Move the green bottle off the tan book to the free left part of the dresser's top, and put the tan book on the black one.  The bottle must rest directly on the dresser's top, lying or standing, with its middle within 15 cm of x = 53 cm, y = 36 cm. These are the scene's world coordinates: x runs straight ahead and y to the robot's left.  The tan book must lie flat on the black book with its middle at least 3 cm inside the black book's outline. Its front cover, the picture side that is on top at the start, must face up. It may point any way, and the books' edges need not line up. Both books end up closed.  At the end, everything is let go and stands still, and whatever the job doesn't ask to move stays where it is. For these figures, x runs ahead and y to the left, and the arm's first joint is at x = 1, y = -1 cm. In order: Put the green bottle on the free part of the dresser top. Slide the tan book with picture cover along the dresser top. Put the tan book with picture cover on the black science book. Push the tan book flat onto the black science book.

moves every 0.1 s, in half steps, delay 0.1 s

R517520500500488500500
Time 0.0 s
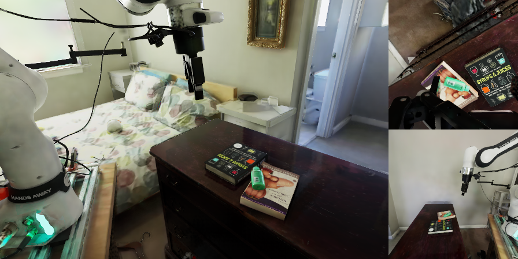C526 R498550399507600494480507598088e386452362

R534540500500476503500
R553562501500462503500
R569576500500456503500
R562566500500464503500
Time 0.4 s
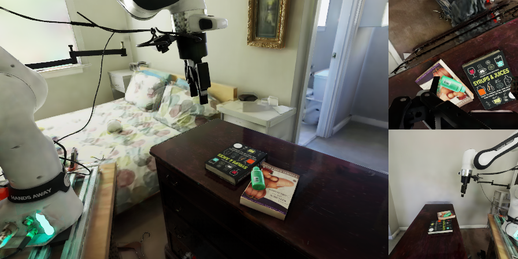C526 R502556399507600495467507594088e391451363

R566566500500462503500
R572562502500458503500
R567546503499464502500
R571552504499462502500
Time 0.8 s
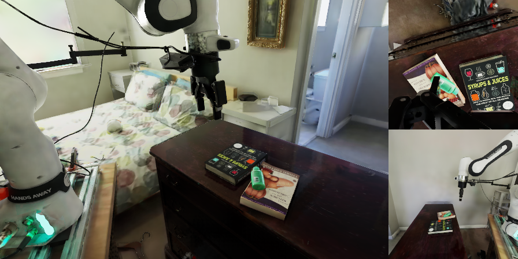C526 R509567399505600497449505586088e404451365

R577558506499458502500
R568550504500464500500
R574556503500462500500
R578562501500458500500
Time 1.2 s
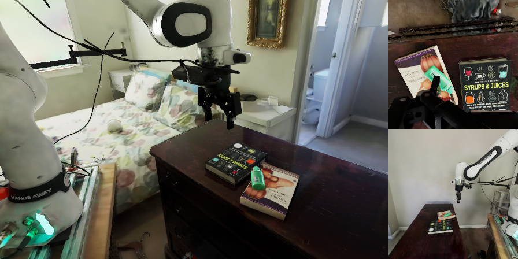C526 R515575399504600498436504577088e414452367

R569550503500464500500
R574556503500462500500
R578562504500458500500
R571552504500464500500
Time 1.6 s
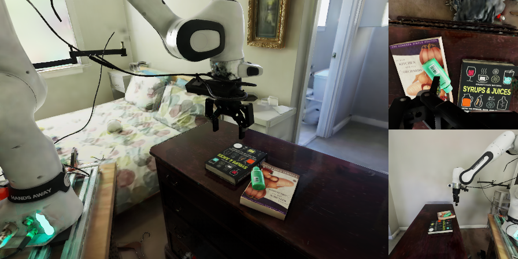C526 R523584400503600498421503561088e426455370

R576558500502462501500
R582562499502460501500
R573552498502466501500
R575556502502464501500
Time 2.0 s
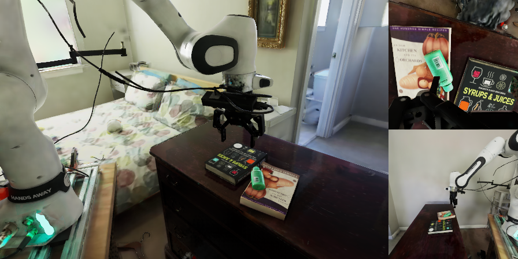C526 R530593399501600498411502546088e436460372

R573556505503464500500
R571552507503466500500
R557538506503476500500
R553532505503478500500
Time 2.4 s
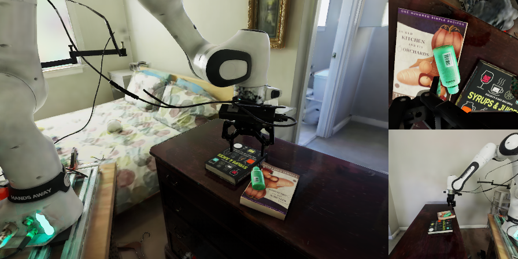C526 R536599399500600498406500534088e443464373

R550526506504480498500
R545522505502480497500
R543520506502484497500
R538518505502486497500
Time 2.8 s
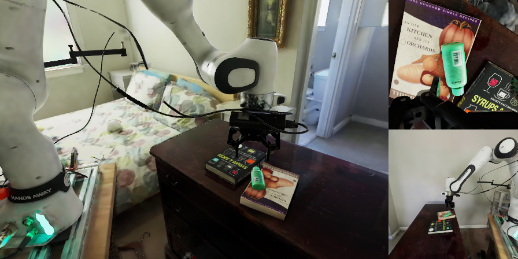C526 R540603399499600499403499526088e448468374

R538516505502486497500
R538514502502486497500
R538514502502486497500
R536512501502488497500
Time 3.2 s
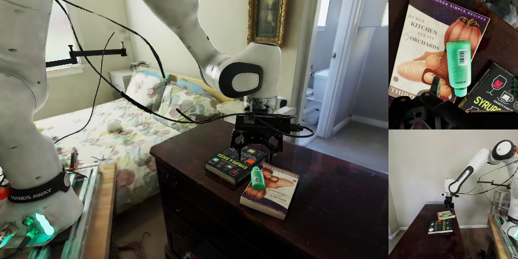C526 R542606399498600499402499521088e451470374

R530508502502492497500
R526504501501494496500
R523500502501494496500
R520498502501496496500
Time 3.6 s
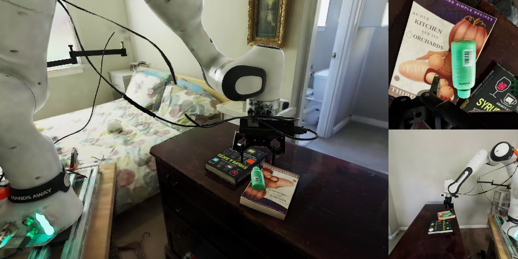C526 R543607399498600499402498519088e452471374

R520496502
R520496502
R519498501
R512500501
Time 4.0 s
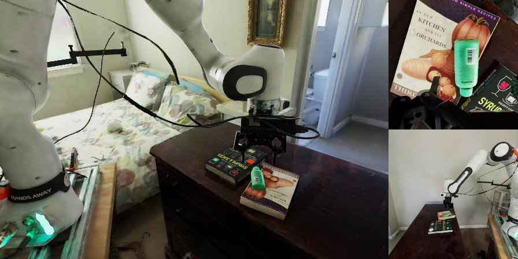C526 R545606400500600500402500518088e453471374

R507502500
hold
hold
hold
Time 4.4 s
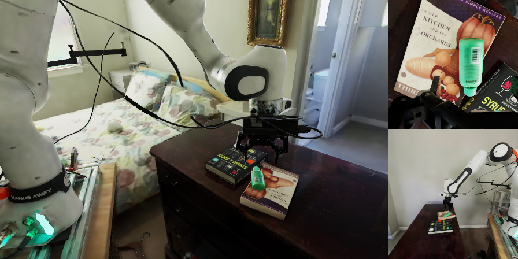C526 R546607400500600500402500517088e454472373

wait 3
R495522504500498500500
R493542507
R491552509
R491558506
R493552503
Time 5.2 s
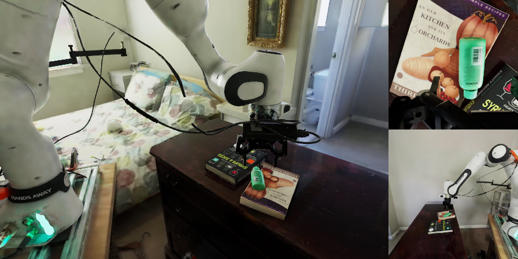C526 R545613401500600500401500516088e456474374

R496542502
R497532500
R500524500
R500522500
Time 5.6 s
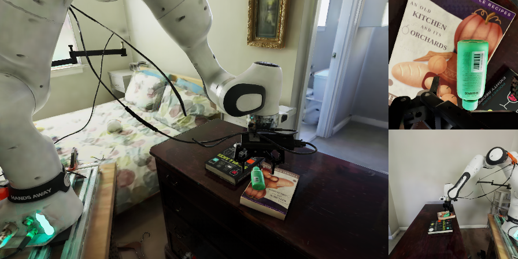C526 R544619401500600501401500516088e459477374

R503520500
R503518500
R503516500
R503514500
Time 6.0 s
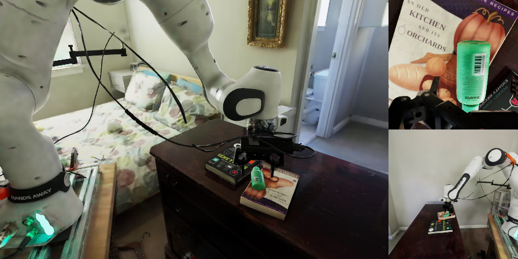C526 R544621401500600501401500515088e460479375

R504510498497500500460
R502506497497500500460
R501504498498500499460
R501502498498502499460
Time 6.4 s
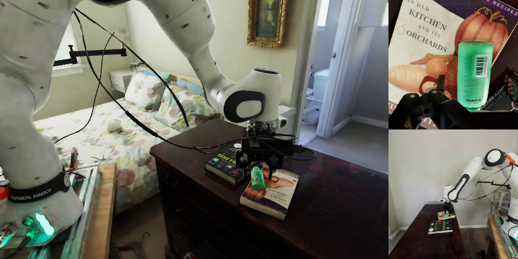C526 R545622401500600500401500515067e460479375

R501502498498502499460
R500502497499502502460
R500502497499502502460
R500502497499502502461
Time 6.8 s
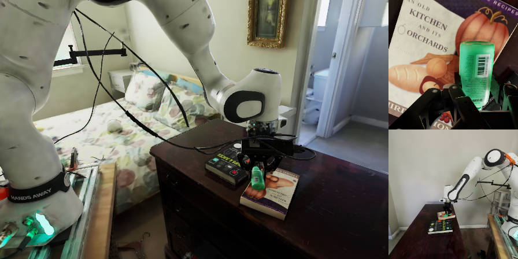C526 R545622401500600500401500515039e460479375

R500502497499502502462
R500502497499502502462
hold
hold
hold
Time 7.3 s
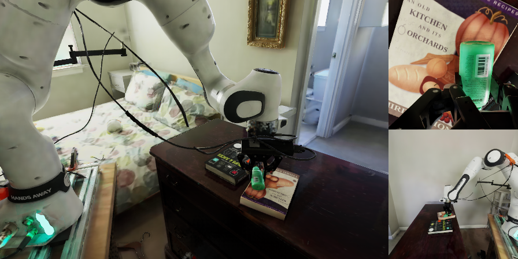C526 R545622401500600500401500515039e460479375

hold
hold
hold
hold
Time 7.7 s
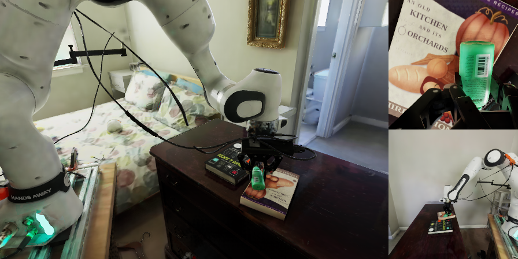C526 R545622401500600500401500516039e460479375

hold
hold
hold
R495472504
R492442511500504500490
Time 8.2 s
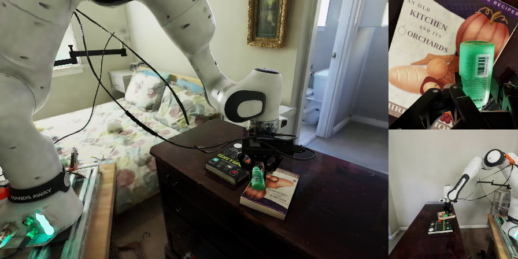C526 R545622401499600500401499516039e460479375

R479436537
R466434564501504498490
R453438584501504498490
R442452596
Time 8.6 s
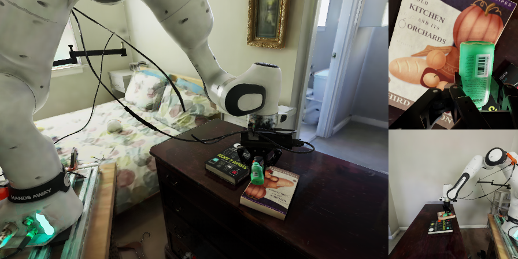C526 R543617409500600499402500518039e458477378

R433462595501504498490
R431468591
R443472563
R447472561501502498490
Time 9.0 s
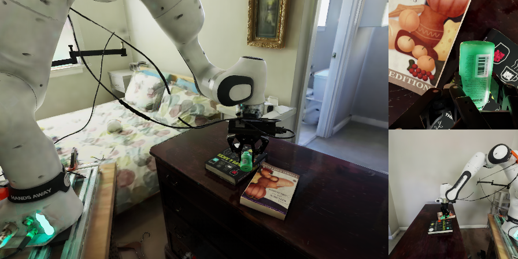C526 R537616422499600499402499520039e455476383

R448470563501504498490
R442470574
R450470560
R448470563501500498490
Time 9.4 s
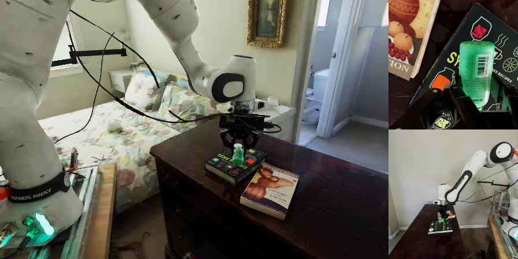C526 R532616431499600499403499522039e454476386

R446470565501502498490
R442472574
R451472558
R449472562500500497490
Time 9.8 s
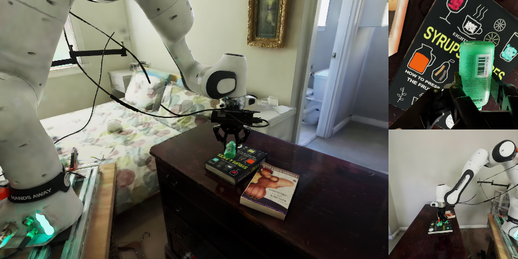C526 R527616441499600500403499524039e452476390

R451474566500502497490
R448474573
R458474559
R459474564500500497490
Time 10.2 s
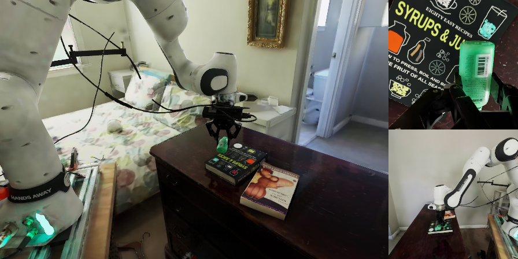C526 R520616452499600500403499526039e450476394

R460474570500502497490
R456476579
R464478565
R463482569501500498490
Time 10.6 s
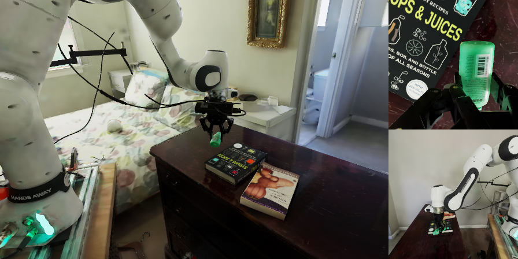C526 R514614462499600500404500527039e448476398

R465486573
R463488584501502498490
R469488568
R467502570500502500490
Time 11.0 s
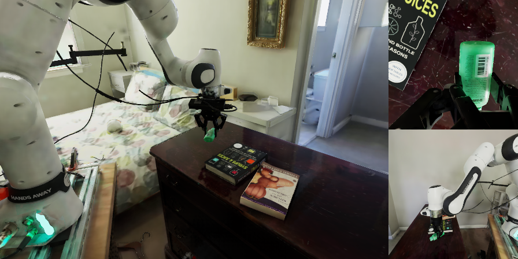C526 R510614471500600500404500529039e447478401

R467514570500502500490
R468522573500502500490
R474536560501502498490
R483542544
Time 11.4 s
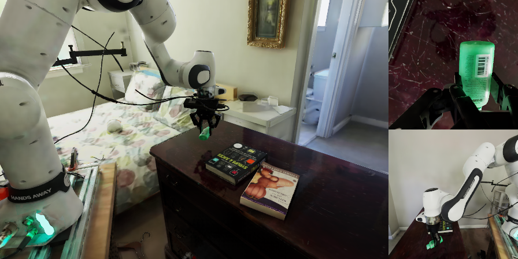C526 R504620480499600499405499531039e447482406

R494542530501502498490
R503534524
R505526523503500495490
R507516525505500493490
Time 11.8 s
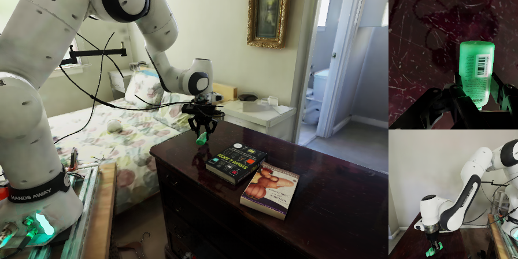C526 R503626480497600497405498533039e449486409

R505510523505500493490
R507506522505498493490
R506504519505498493490
R507504517507498493490
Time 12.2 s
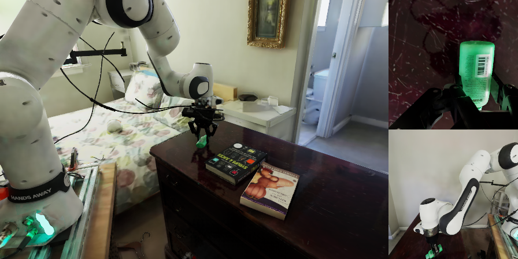C526 R503629481497600497406498533039e450489411

R506504516507498493490
R506508516506498495490
R502506514505498493528
R502506514505498493528
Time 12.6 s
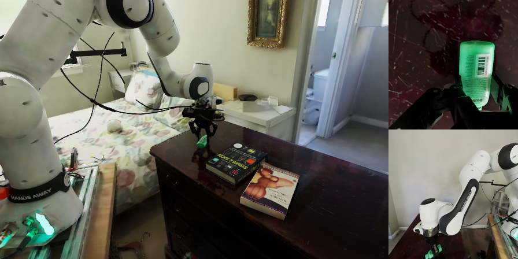C526 R503630482498600498406499533043e450489411

R502506514505498493528
R504502515506498495520
R504496515506498495511
R504490512505498496500
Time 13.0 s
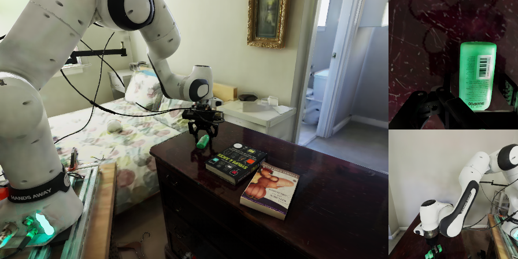C526 R504631482499600499406500533067e450490411

R499490509
R497492505
R496492502
R496494499
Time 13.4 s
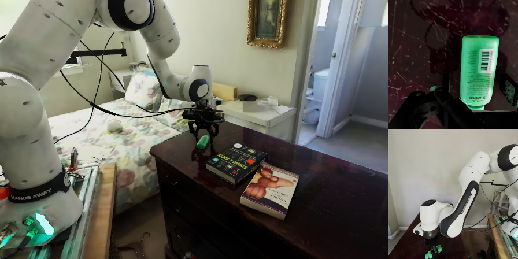C526 R504631484500600500405500532067e450490411

R497494498
R497494498
R498494496
R498496496
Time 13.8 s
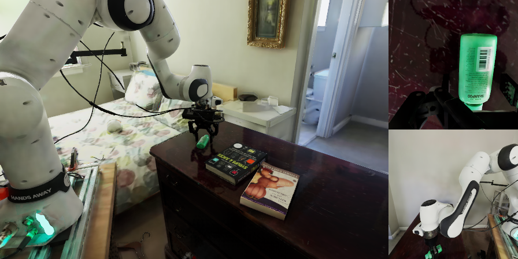C526 R504631484500600500405500532067e450490411

R497498493
R497498493
R496500495
R495500494
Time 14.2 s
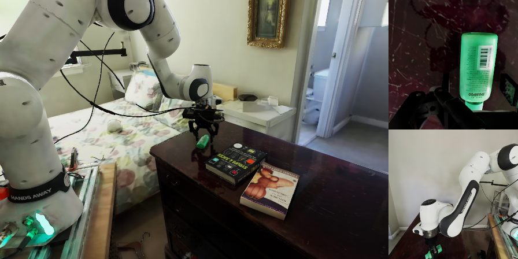C526 R504630484500600501405500533067e450490411

R493500495
R495500497
R498498496
hold
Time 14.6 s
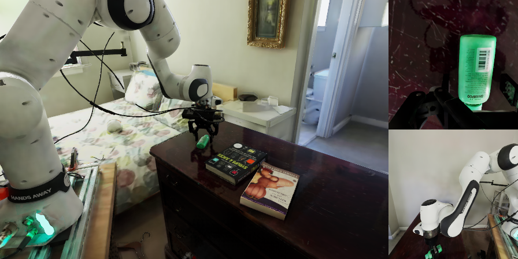C526 R504630484500600500405500532067e450489411

hold
hold
hold
R500472500
R500444500
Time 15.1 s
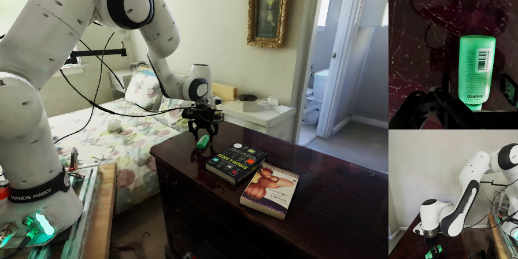C526 R504629484500600501405500532066e449487410

R516414484
R530394468497502500500
R549416449499504502500
R560448437499506502500
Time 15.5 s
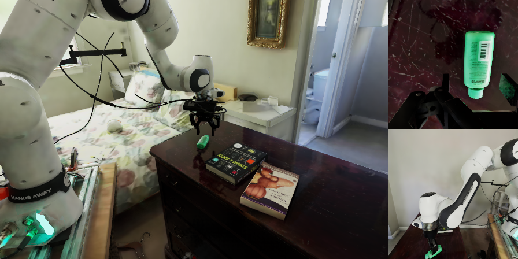C526 R508617481502600500406501534066e449483406

R561482435500506503500
R561504435499506504500
R563512439501506506500
R564510445501504506500
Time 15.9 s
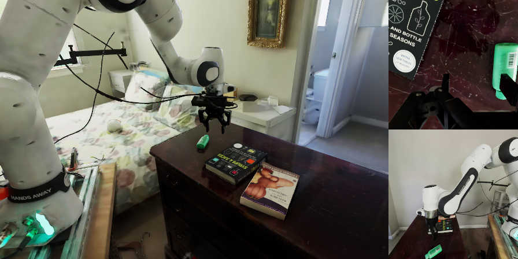C526 R520614468502600499408502539066e450480400

R569510448502504504500
R574510452502506504500
R576510456502506504500
R579512458502506504500
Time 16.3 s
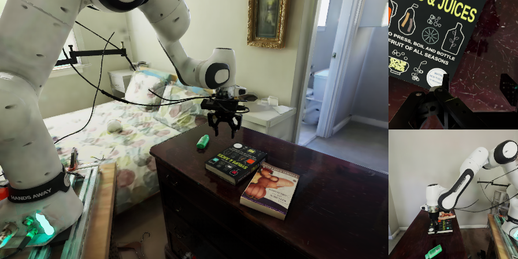C526 R529613458502600499409502542066e454481396

R583514459502506504500
R584518461502506504500
R587520461502506504500
R588520459502506504500
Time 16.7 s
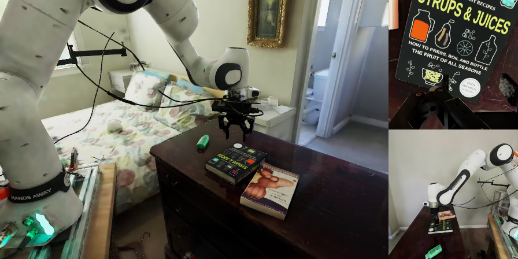C526 R538613450501600499411502545066e457482393

R587520461502504504500
R588520459503504502500
R589520460503506502500
R589520460503506502500
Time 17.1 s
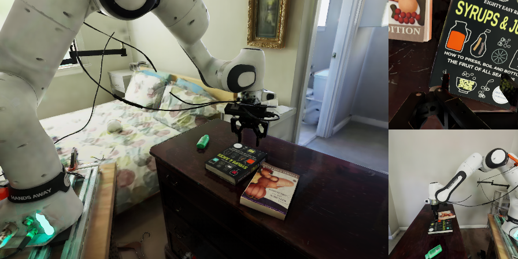C526 R549613440501600499413502549066e461486390

R589520460502506504500
R589520460502504504500
R586520465503504502500
R568522480
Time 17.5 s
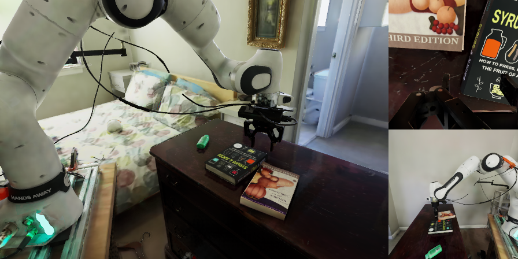C526 R560613431501600498415502552066e465490387

R559522486
R553520491503500502500
R549518493503502502500
R546518494
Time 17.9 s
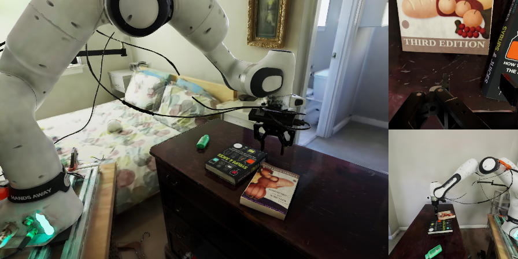C526 R566614427501600498416502554066e467493386

R542518496
R537518499
R535518503
R532518503503498502500
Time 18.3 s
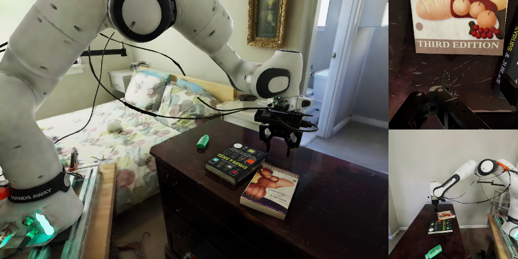C526 R569614424501600498417502555066e469496385

R532518503
R530518502
R525518506
R520518509
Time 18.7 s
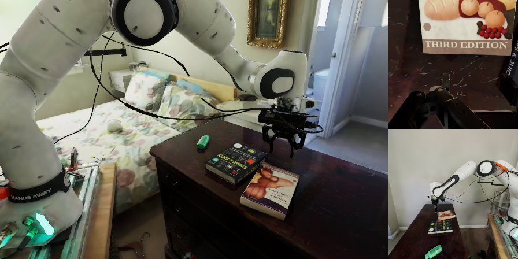C526 R572614422501600498417502555066e470498384

R518516513
R514516515
R516512512
R517504510
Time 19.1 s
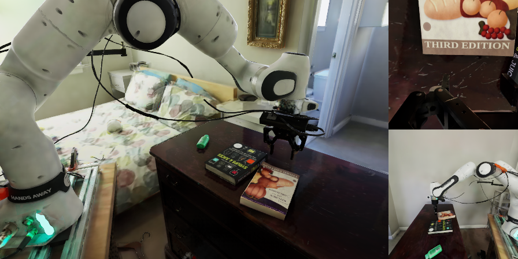C526 R572617423499600500416500555066e471500385

R516496509
R511492505
R504492501
R500494497
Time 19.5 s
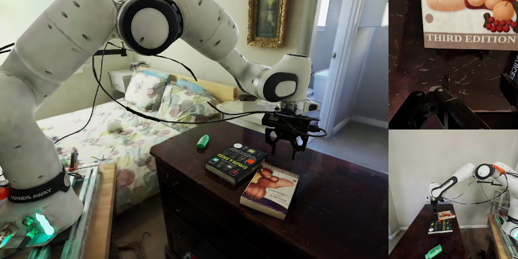C526 R574617424500600500416500554066e472502386

R498498496
R495500497
R494500498
R494500498
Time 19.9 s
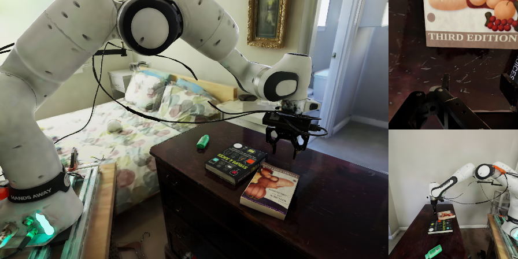C526 R574617424500600500416500554066e472502386

R494500498
R494500498
R494500498
R494500498
R496498499
R496498499
R498496499
R498496499
R498496499
R500496500
R500496500
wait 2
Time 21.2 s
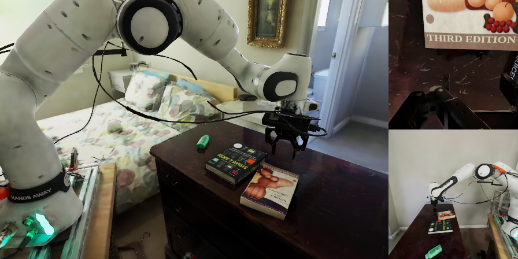C526 R574616424500600500416500554066e471501386

hold
hold
hold
R500530503500502500500
R502560504
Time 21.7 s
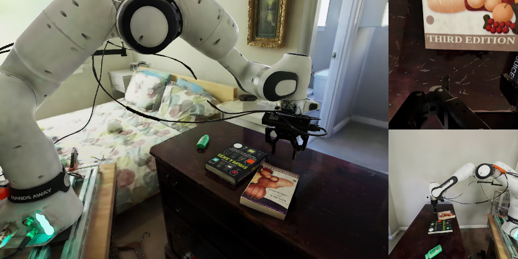C526 R573617424500600499416500554066e472502386

R505560503
R509574501
R513578499502504497500
R508562489
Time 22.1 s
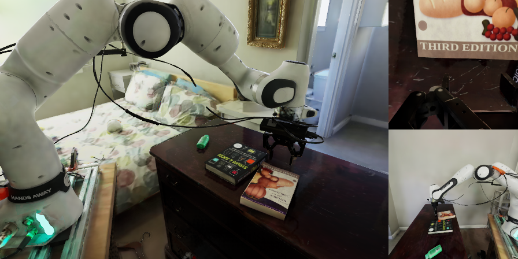C526 R571625423498600499416499554066e473504386

R502544480
R495524459501508496500
R486512444501514496500
R477504429500518497500
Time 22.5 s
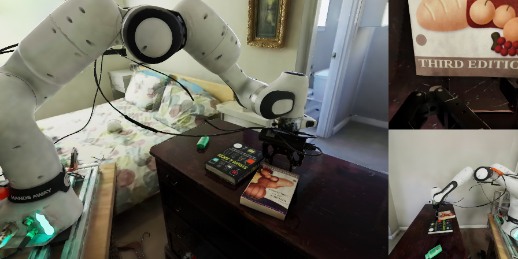C526 R571630418499600500418499557066e473505384

R467498425498520499500
R463496427498520499500
R471496448498516499500
R473496459498514499500
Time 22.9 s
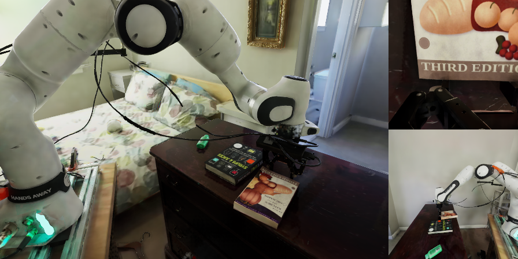C526 R567630408499600500423499564066e472499380

R475496465498512499500
R479498468498512499500
R480500469498510499500
R484502471498510499500
